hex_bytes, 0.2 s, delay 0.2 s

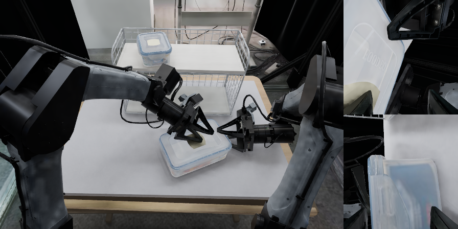R 160 518 369, -96 25 14, 25 97 2, 60. L 90 464 332, 82 46 -33, 43 -89 -16, 54. Camera 565, 0 75 66, 100 0 0

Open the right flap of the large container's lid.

8547247A991993D7EC6227FA7EF7FD7FB7FA7F2748
